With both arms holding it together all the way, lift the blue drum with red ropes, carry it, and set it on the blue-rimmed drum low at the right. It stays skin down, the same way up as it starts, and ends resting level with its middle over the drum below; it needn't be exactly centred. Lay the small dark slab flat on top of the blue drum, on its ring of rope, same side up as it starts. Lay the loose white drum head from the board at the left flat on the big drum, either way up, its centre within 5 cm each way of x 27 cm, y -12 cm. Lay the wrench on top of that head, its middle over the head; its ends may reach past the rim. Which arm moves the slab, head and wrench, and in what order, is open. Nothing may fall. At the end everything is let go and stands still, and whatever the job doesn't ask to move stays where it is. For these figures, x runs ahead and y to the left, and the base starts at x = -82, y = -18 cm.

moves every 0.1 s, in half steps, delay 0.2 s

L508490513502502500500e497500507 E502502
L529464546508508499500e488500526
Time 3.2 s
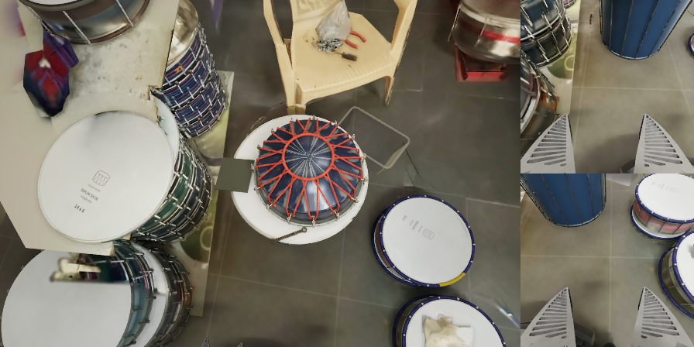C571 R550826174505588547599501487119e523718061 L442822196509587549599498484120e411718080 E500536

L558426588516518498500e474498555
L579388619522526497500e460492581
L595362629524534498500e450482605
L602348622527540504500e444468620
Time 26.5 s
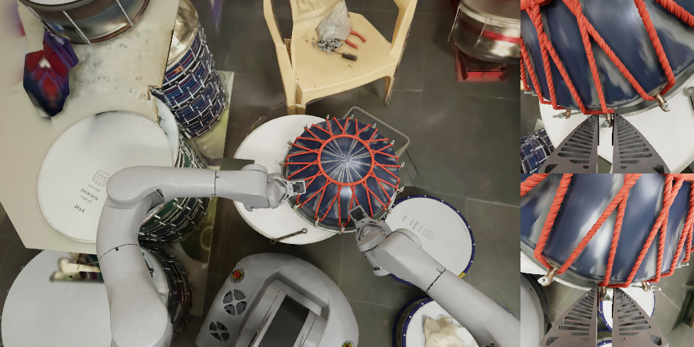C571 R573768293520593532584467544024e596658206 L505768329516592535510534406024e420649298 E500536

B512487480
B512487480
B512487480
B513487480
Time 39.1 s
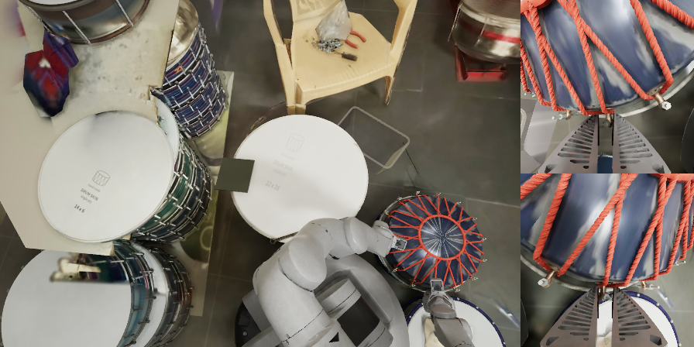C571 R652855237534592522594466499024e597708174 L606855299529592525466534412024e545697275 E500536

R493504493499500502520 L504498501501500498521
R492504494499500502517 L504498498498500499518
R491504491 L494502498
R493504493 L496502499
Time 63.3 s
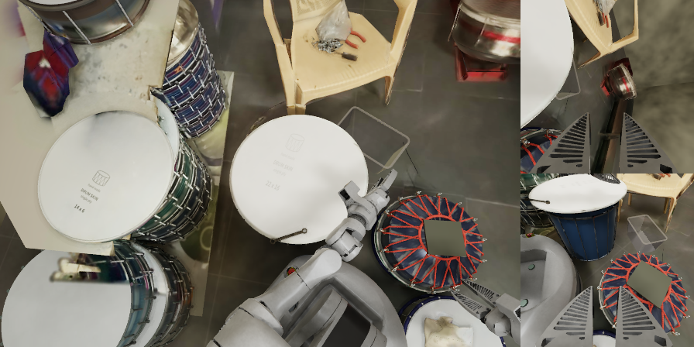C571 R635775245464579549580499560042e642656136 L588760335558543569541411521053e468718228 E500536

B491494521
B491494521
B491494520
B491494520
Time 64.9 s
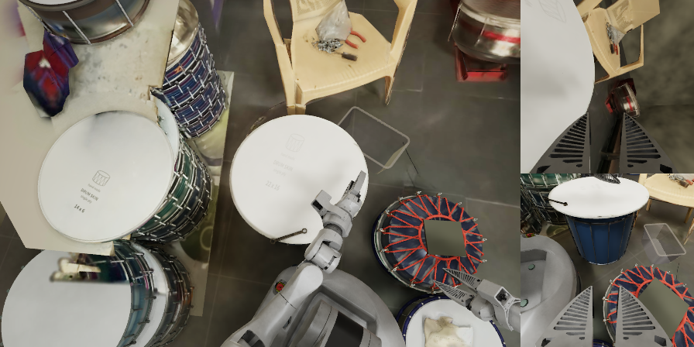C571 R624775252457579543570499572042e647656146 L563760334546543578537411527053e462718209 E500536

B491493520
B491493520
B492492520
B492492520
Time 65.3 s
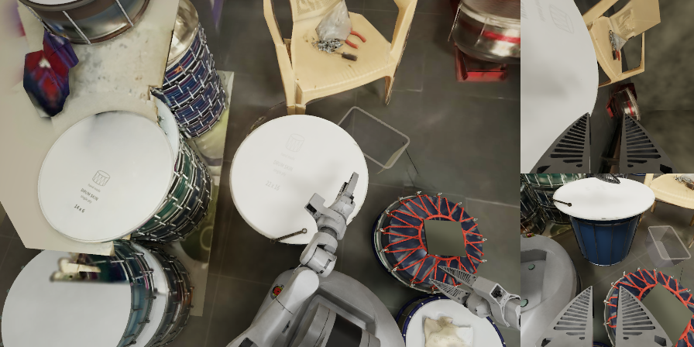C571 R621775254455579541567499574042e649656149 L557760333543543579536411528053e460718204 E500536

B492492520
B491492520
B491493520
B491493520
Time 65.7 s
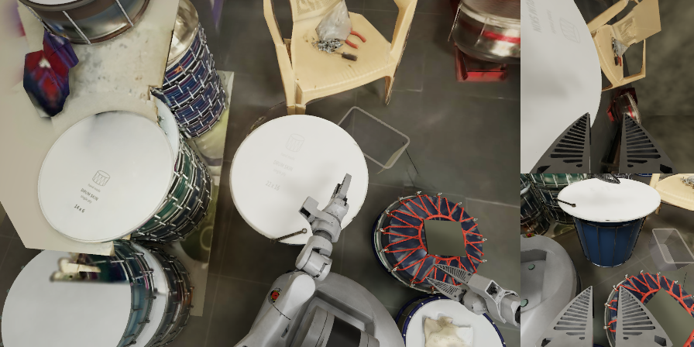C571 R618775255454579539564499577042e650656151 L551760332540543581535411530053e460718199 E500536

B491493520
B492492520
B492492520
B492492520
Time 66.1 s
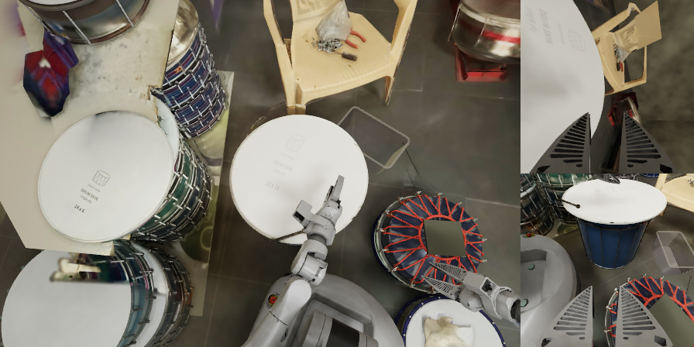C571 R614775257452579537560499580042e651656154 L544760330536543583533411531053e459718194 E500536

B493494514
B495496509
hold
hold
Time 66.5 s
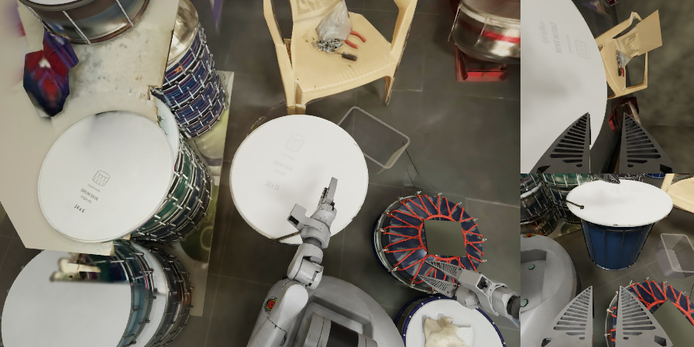C571 R612775257451579536558499582042e652656156 L539760329534543584532411532053e459718190 E500536

hold
hold
hold
L487490506503494501500e506500498
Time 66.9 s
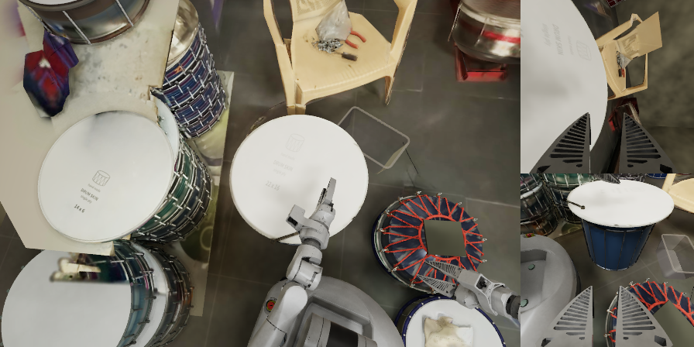C571 R611775257450579535557499582042e652656156 L539760328533543584532411532053e459718188 E500536

L450464521505482502500e510502489
L399430533512468503500e518502477
L343398535519452503500e524502466
L296376518520436500500e530502459
L259358490523426497500e536500456
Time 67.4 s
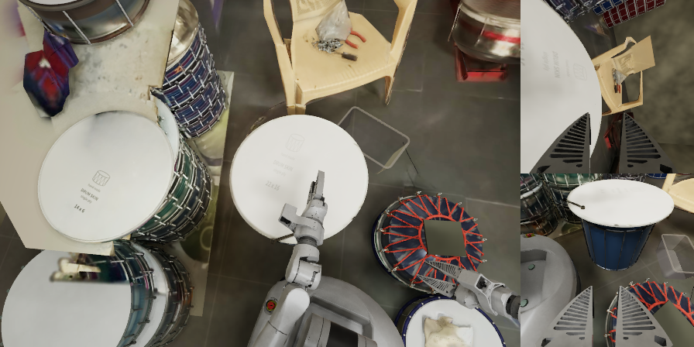C571 R611775257450579535557499582042e652656156 L523750333518537591529409531053e461718186 E500536

L233350451525422493500e538498451
L229356405525420492500e539494448
L243370367524420490500e539494453
L275390346526426489500e535492459
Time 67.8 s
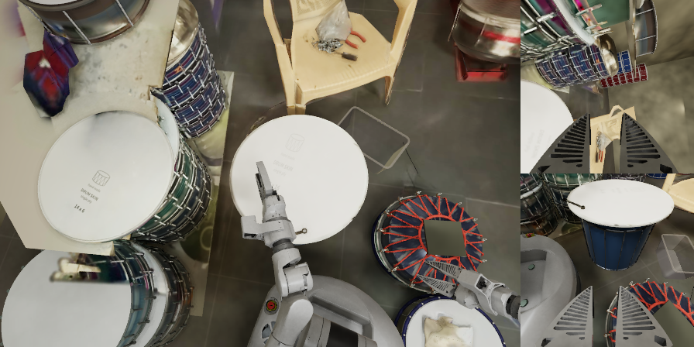C571 R611775257450579535557499582042e652656156 L466716325462519590509403524053e469718176 E500536

L321414346524438490500e530492463
L372442370518454492500e522492471
L425468417508472494500e514494483
L469488463504488498500e508498492
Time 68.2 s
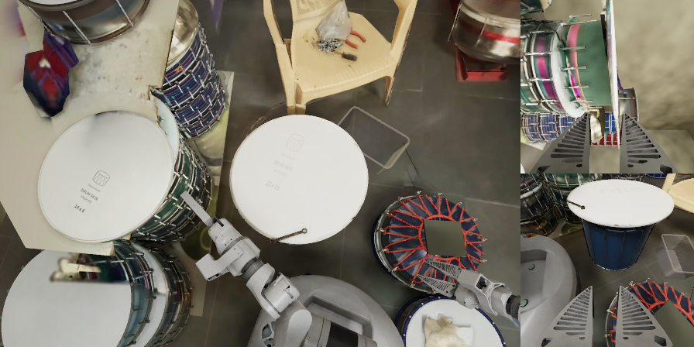C571 R611775257450579535557499582042e652656156 L428697295427509567495400508053e474717170 E500536

L492496491
hold
hold
hold
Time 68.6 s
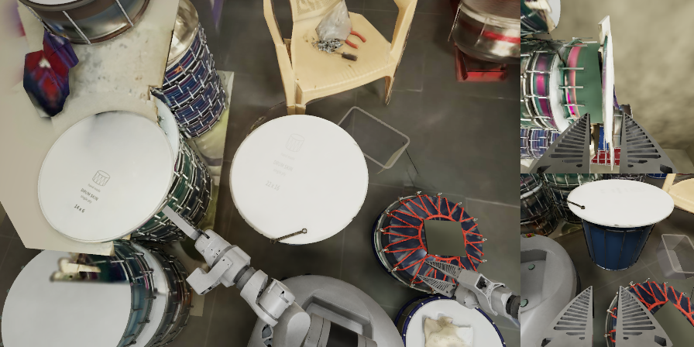C571 R611775257450579535557499582042e652656156 L424695291423509564494400506053e475716168 E500536

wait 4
L492500508500502500488
L483500516501502502488
L481496521504504505495e444506522
L485496526504504505500e439504524
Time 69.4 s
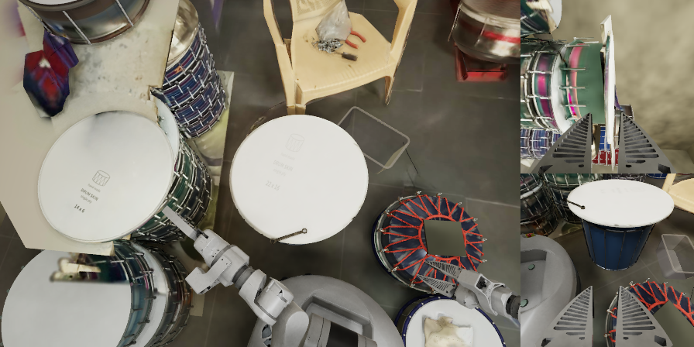C571 R611775257450579535557499582042e652656156 L422696291423509564494400506043e474716168 E500536

L482492523504504505500
L482494523504504505500
L485494515504502505500
L485496515503502503500
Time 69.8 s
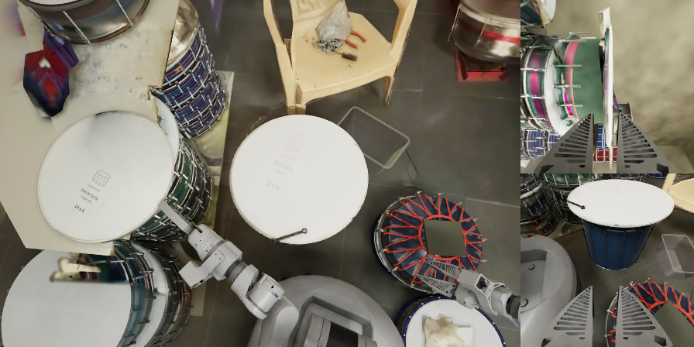C571 R611775257450579535557499582042e652656156 L418696296425505566496400504040e464717172 E500536

L482498519503504503500
L481496521504504505500
L481496521504504505500e485498504
L481496521504504505500e490498502
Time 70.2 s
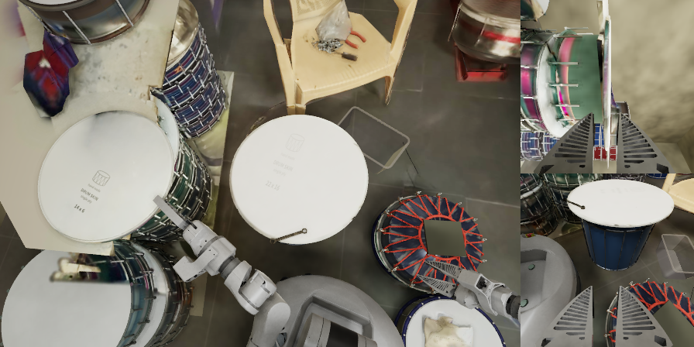C571 R611775257450579535557499582042e652656156 L415696300426502568498400501040e458716174 E500536

L484500524502504506500
L489498520
L498496510501502502493
L502494506501502502493
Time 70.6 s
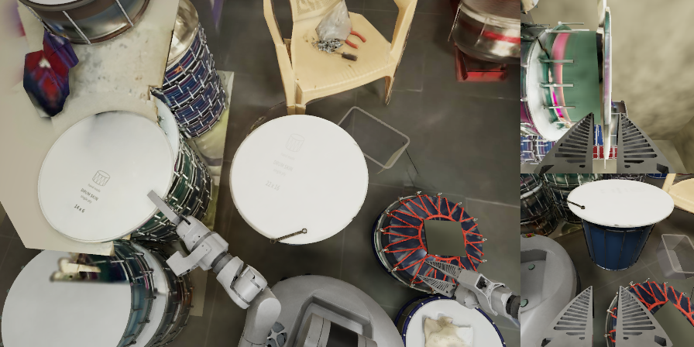C571 R611775257450579535557499582042e652656156 L410697303427499568501400499040e455716175 E500536

L504496505
L503498503
L503498503
L503498503
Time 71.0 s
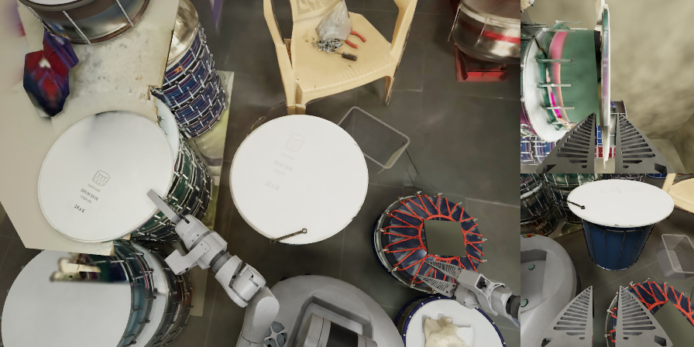C571 R611775257450579535557499582042e652656156 L410696303427498569501400499033e454716175 E500536

L503498503500500500467
L503498503500500500467
L503498501500500500486
L502498499500500500486
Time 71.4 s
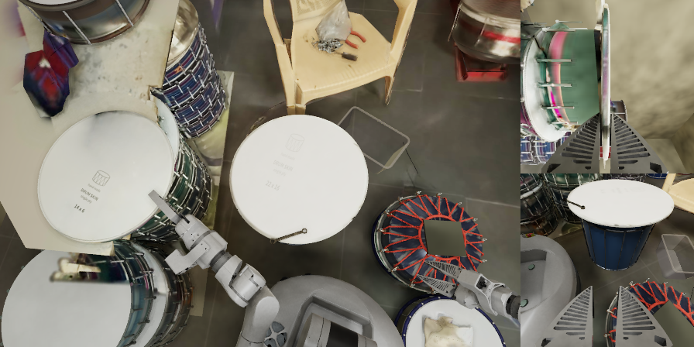C571 R611775257450579535557499582042e652656156 L410696304427498569501400499015e454716175 E500536

L500498500500500500486
L500486500503500507490
L500474500506500515490
L513434499507500510490e520506502
L525402498e540512513
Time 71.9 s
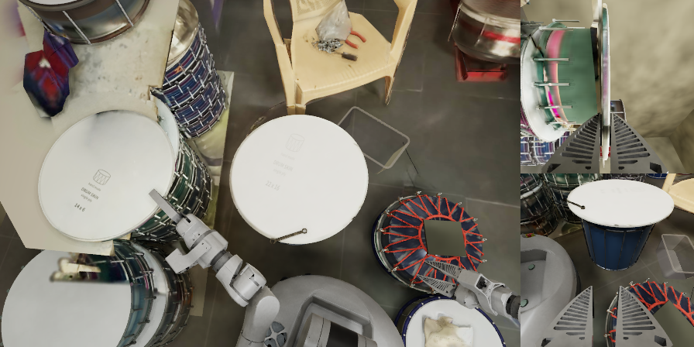C571 R611775257450579535557499582042e652656156 L411695304428495569505400498015e455716176 E500536

L518428501
L503476501
L497494497
L497494497
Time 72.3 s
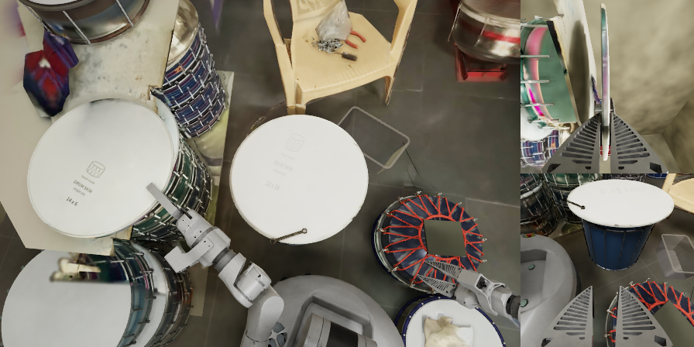C571 R611775257450579535557499582042e652656156 L415682305428492569508400496014e459717177 E500536

L497494497
L497494497
L497496497
L499496498
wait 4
L519500518497508503490e492498497
L577506563493530514490e470492491
L657528607489558524490e445484484
L720556612486576528490e430476480
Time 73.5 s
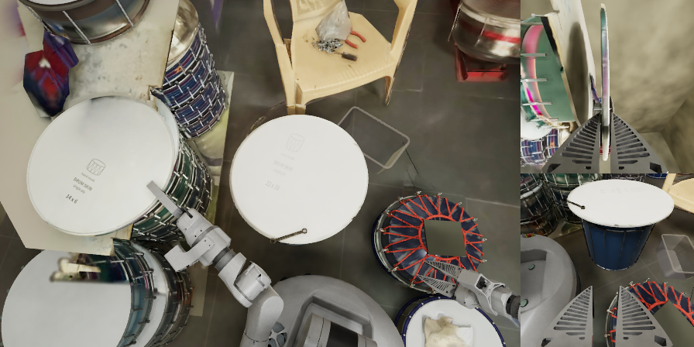C571 R611775257450579535557499582042e652656156 L418681308432490572510401496014e457716177 E500536

L746580582486580523490e427470481
L725584538489570515490e437472486
L649564508492546508490e459480491
L560534498495518504490e481490495
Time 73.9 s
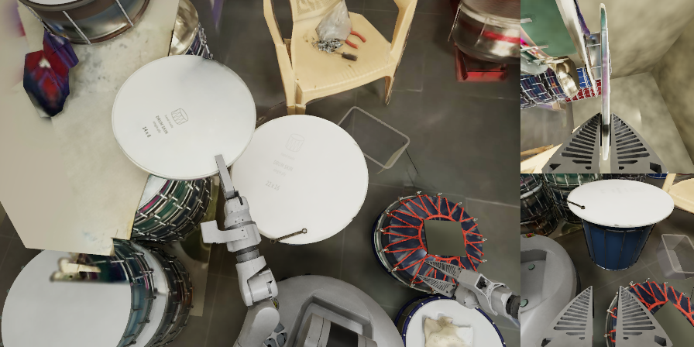C571 R611775257450579535557499582042e652656157 L467693328483489598524403493014e445712174 E500536

L512514497
L501508497
L499506498
L500504500
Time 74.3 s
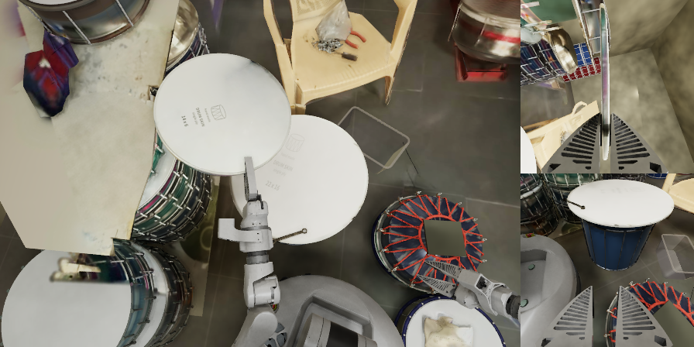C571 R611775257450579535557499582042e652656157 L474697328492491599526404493014e441710173 E500536

L500504500
L499504498
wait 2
L515516504497506499490e496498502
L555560511494518502490e488496507
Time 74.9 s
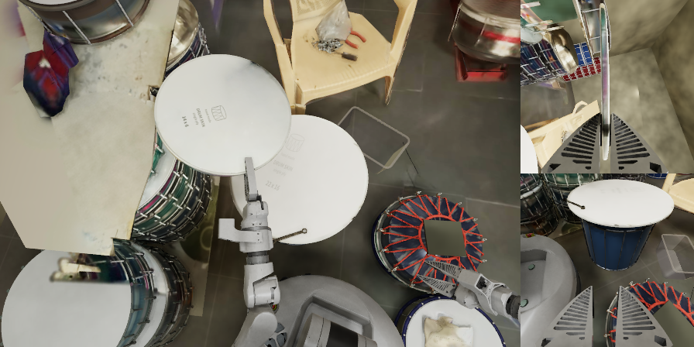C571 R611775257450579535557499582042e652656157 L474697328492491599526404493014e441710173 E500536

L604620514488536507490e478492516
L636672503481550506490e468486522
L638702478476556499490e462482529
L616710450475556491490e460480533
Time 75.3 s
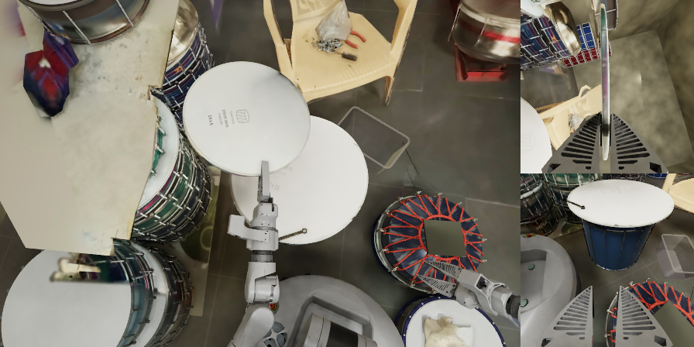C571 R611775257450579535557499582042e652656157 L493719330514499599526404495014e437708176 E500536

L578694429475550482490e459478535
L532660423475538476490e461476536
L492618431479526472490e465476535
L465576448484516472490e471478530
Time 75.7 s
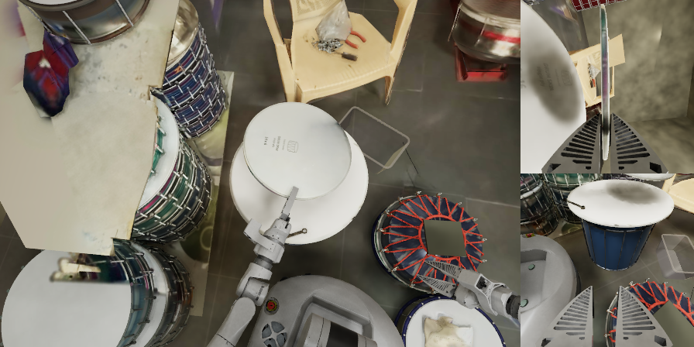C571 R611775257450579535557499582042e652656157 L509755320545511589516401504014e431705182 E500536

L455544467488508477490e477482523
L466516486494504485490e487488514
L485504496498502494490e494496507
L498496501
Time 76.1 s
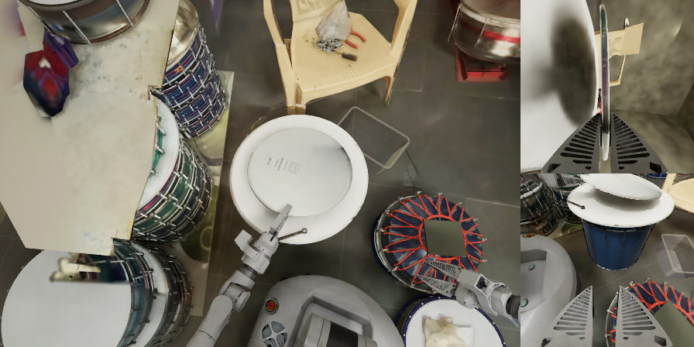C571 R611775257450579535557499582042e652656157 L502771311556511582498401514014e425701187 E500536

L501494502
L501494502
L501494502
L501494502
L501494502
L501496502
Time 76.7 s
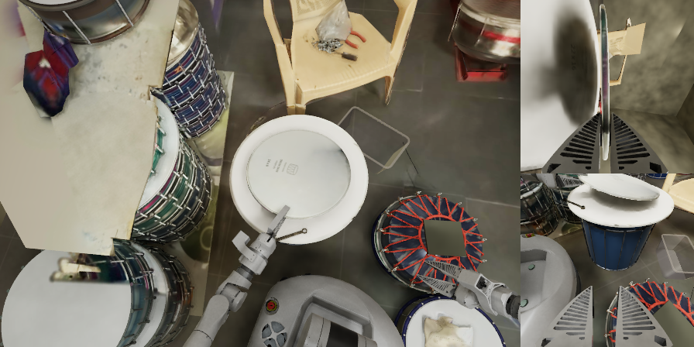C571 R611775257450579535557499582042e652656157 L502771311556511582498401514014e425701187 E500536

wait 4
L500510500
L500522500
L503532497
L506532498
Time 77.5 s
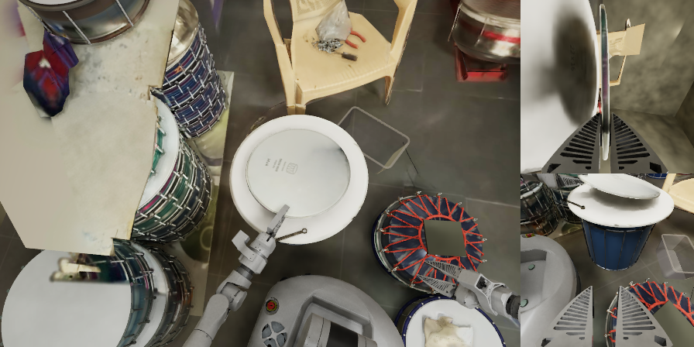C571 R611775257450579535557499582042e652656157 L501771311556510583497401514014e425701188 E500536

L506530498
L506518498
L506510498
L506520493491504510514
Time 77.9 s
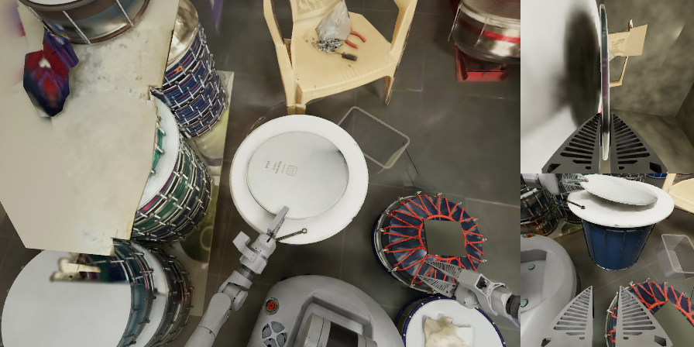C571 R611775257450579535557499582042e652656157 L501777311555510583497401514014e427703191 E500536

L506532489485506520511
L498524490487504516509
L494524492483502516509
L494532492472502521509
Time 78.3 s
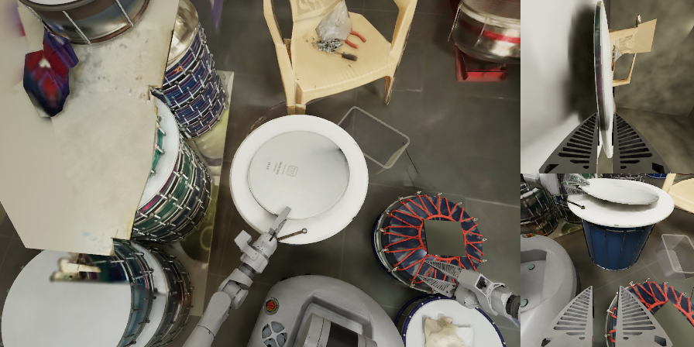C571 R611775257450579535557499582042e652656157 L503780311557519580504402520024e426702190 E500536

L497518493482500514505
L495506483489500509505
L488510472485500511500
L486506467484502513500
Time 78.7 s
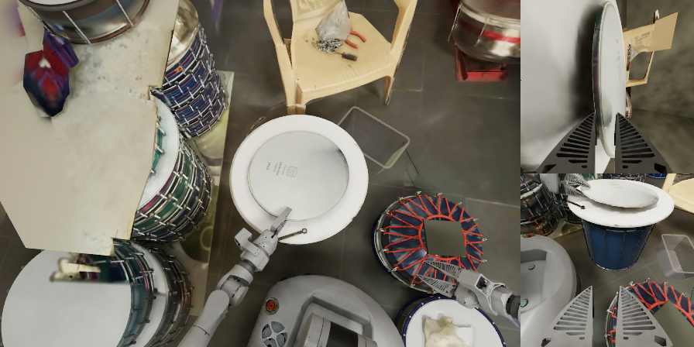C571 R611775257450579535557499582042e652656157 L503784309555536575515407534034e421697188 E500536

L487506464484502513500
L490506476488500507500
L491504478493500505500
L488500472493500505500
